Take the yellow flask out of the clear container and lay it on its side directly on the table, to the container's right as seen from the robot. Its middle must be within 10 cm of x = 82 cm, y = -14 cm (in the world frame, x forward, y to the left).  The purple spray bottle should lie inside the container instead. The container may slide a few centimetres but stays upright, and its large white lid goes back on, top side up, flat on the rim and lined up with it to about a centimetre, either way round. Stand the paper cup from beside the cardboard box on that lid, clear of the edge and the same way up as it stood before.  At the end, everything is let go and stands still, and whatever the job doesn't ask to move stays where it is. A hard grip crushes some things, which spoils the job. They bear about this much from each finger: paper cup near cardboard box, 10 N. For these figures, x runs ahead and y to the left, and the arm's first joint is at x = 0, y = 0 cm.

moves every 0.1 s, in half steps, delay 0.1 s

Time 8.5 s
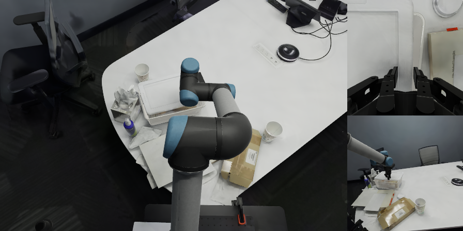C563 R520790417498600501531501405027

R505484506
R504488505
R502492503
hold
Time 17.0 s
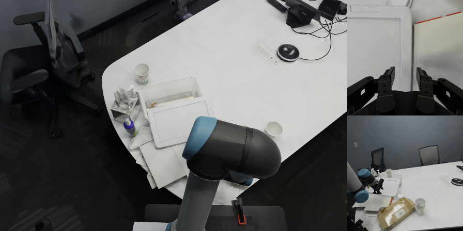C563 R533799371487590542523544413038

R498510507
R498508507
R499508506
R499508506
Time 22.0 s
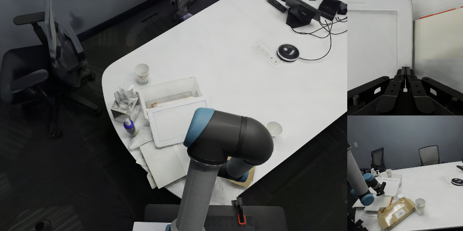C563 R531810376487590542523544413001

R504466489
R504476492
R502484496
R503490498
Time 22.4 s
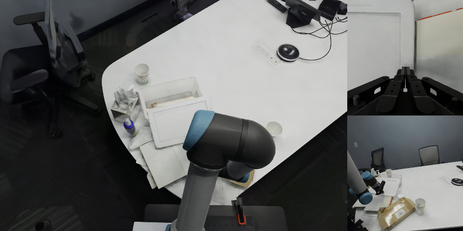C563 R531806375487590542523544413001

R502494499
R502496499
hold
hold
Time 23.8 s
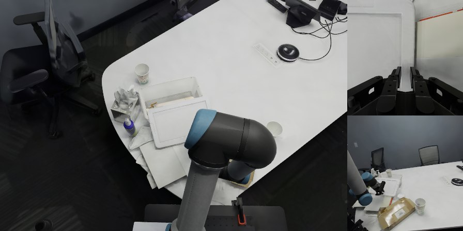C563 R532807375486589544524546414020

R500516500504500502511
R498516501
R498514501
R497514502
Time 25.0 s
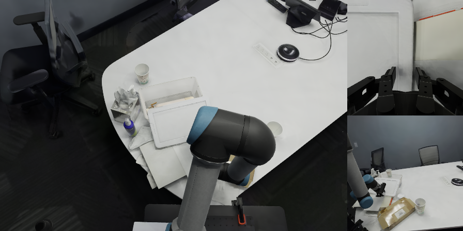C563 R532811376485588545523548415035

R497510505
R497512505
R495512504
R495510504
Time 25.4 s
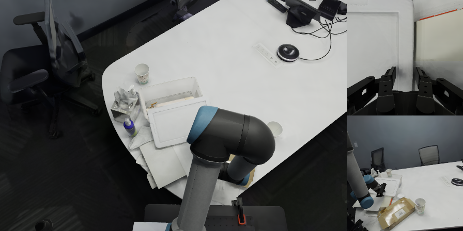C563 R532811377485588545523548415035

R497508502
R497506502
R497504502
R497504500
R497504500
R497504500
hold
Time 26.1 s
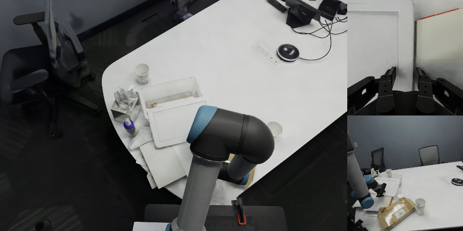C563 R532812377485588546523548415035

hold
hold
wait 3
R500502497497500500465
R500502497497500500465
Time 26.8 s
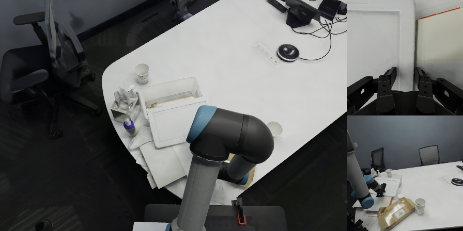C563 R531812377485588546523548416035

R500502497497500500465
hold
R500498497500500500469
R500498497500500500470
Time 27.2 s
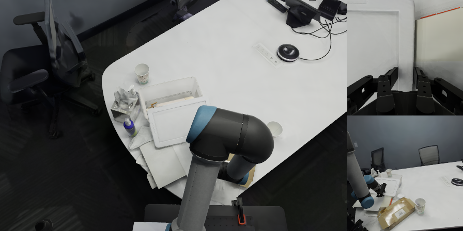C563 R531813377485588545523548415030

R500498497500500500470
R500498497500500500470
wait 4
R503488495
R504476492
R504464489
R506456488
R505460491
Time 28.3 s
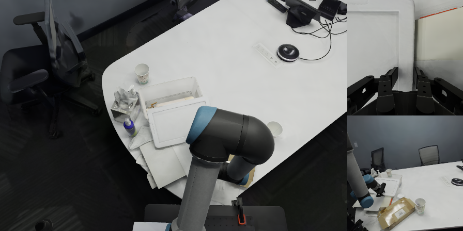C563 R531811376485588545523547415029

R505470493
R505478496500500500473
R504486499500500500473
R503490500500500500473
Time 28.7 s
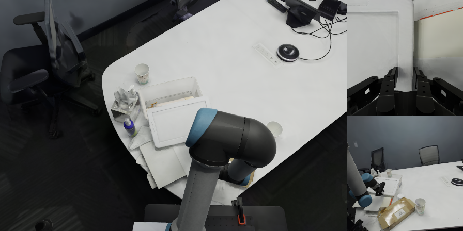C563 R532808375485588545523547415027

R504492502
R502492503
R502492503
R502494503
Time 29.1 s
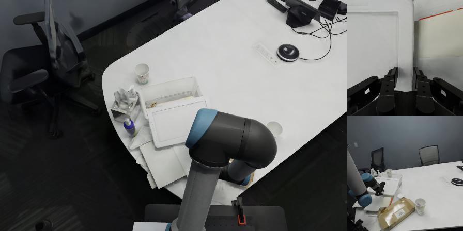C563 R532807375485588544523547415027

hold
hold
hold
hold
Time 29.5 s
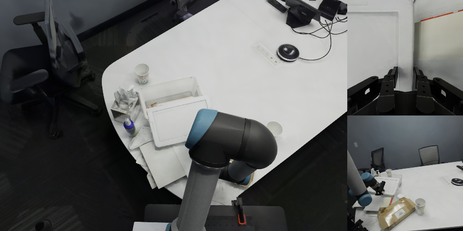C563 R532806375485588545523547415027

hold
R500502487
R503502475496498498490
R504502463495498497490
R505500461493498498490
R506500457493498498490
R508500455492498496490
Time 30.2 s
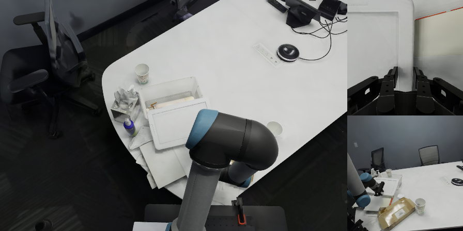C563 R532806371485589543524545414027

R508500453492496496490
R508500455492498496490
R507500454492496496490
R508500453492496496490
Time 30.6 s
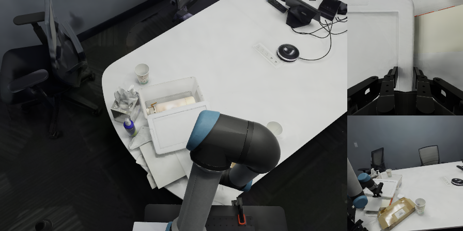C563 R533806366486591540526542413027

R507500451492496496490
R508500455492498496490
R508502455488496494490
R508504455485496494490
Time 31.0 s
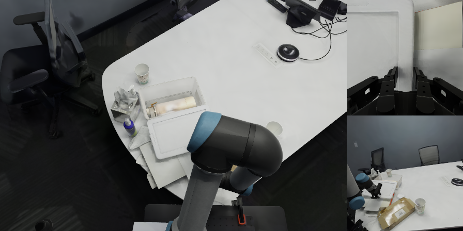C563 R534806360487592536528539412027

R508504453482494494490
R507504461485496494490
R506506459482494494490
R508506458481494492490
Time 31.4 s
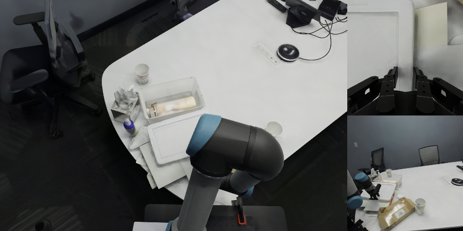C563 R535807356488594531530533411027

R507508454477492490490
R506506462481494492490
R505506461480492491490
R506506459478492492490
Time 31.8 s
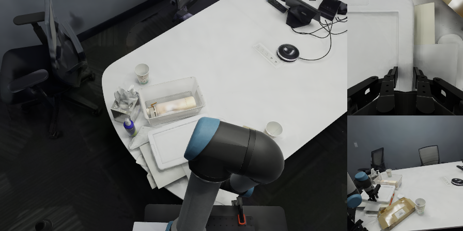C563 R536807350491597522534524409027

R505508455476490489490
R504506466481492492490
R503512478487494493490
R500516487492496496490
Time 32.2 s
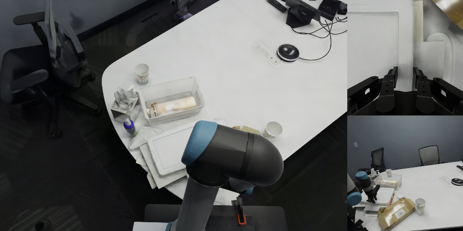C563 R536808346493599513537515408027

R501520494
R500526497
R500522500
R500516500
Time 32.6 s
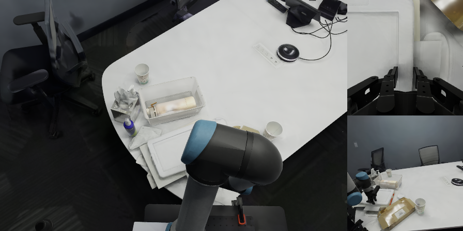C563 R536810345494599511538512408027

R500510500499500498514
R500506500500500500513
R500504500500500500513
R498504501500500500513
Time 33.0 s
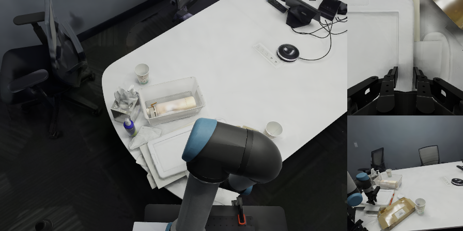C563 R536812345494599511538512408027

R498504501500500500513
hold
hold
hold
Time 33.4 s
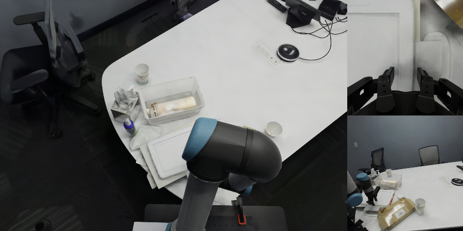C563 R536812345494599511538512408041

hold
hold
hold
hold
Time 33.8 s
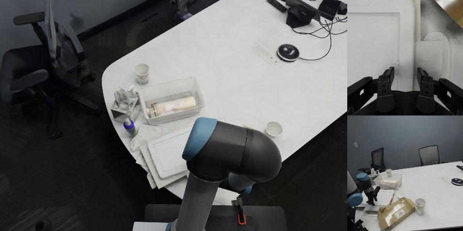C563 R536812345494599511538512408041

hold
R502486499499500498523
R502474499499500498523
R502464499499500498523
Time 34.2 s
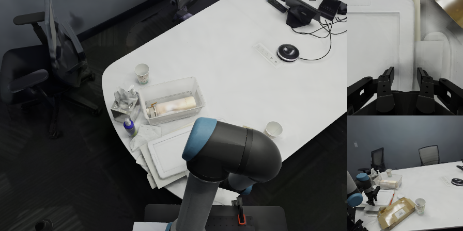C563 R536812345494599511538512408041

R500456500498500497523
R500452500496500498516
R500450500
R500448500
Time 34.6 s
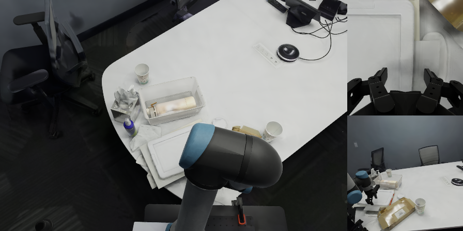C563 R536807345495599509538510408063

R501456502
R501456502497500500522
R501454502496500498522
R501452502496500498522
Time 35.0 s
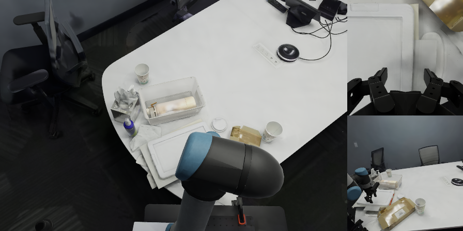C563 R536801345495600508538509408063

R502450499495500497522
R502448499495500497515
R502448499
R500448500495500497500
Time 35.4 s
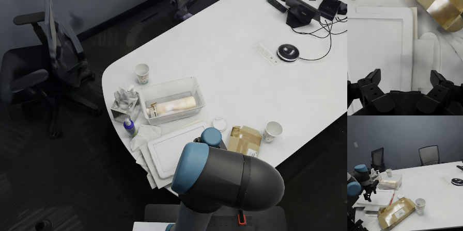C563 R536796344496600506539507408085

R501456502
R501468502
R501478502
R501486502
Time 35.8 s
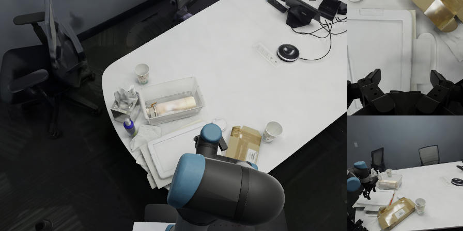C563 R536791344497600504539505408085

R501492502
R500494500
hold
hold
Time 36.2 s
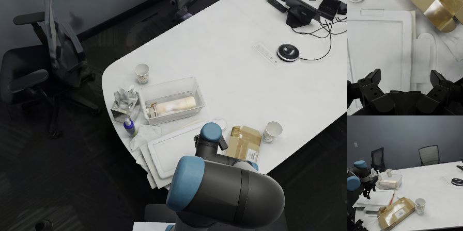C563 R536790344497600504539505408085

hold
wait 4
R501502504
R501502517
R503502536497502500500
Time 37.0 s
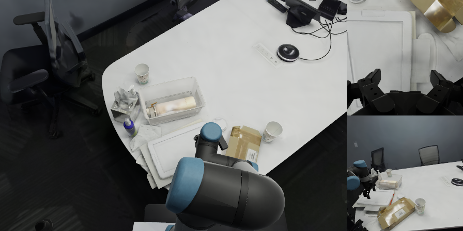C563 R536790345497600504539505408085

R502502560493502501500
R501502586490502500500
R500502610488504502500
R497502632487504500500
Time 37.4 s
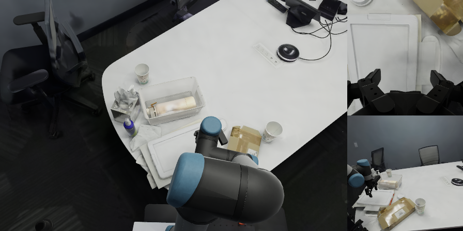C563 R537790351497600502538503408085

R491502650484506500500
R485504665483506498500
R478504675480506498500
R469504683479506496500
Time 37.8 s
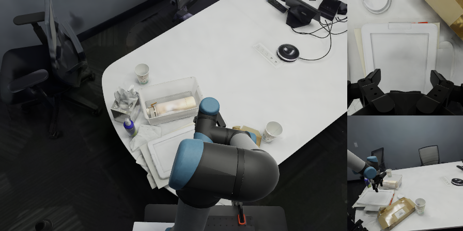C563 R536789369497600496536498407085

R460506685479506496500
R452506684478506495500
R442508678478506495500
R433510670477506493500
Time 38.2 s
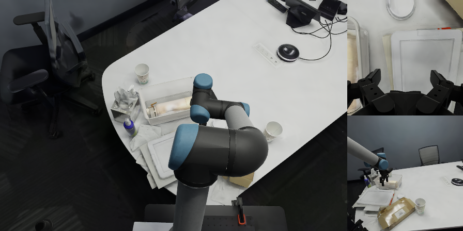C563 R531789394499599487533488406085

R426512658477506493500
R421512645478506492500
R417514627479506489500
R414514611479506489500
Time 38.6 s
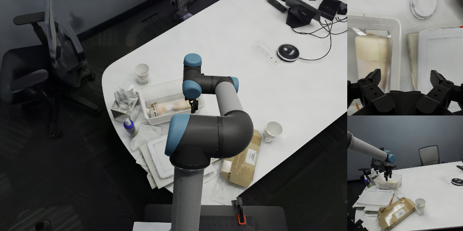C563 R522790413502598478530479407085

R414514594481504489500
R416514577481504489500
R422514562484504490500
R426514548485504491500
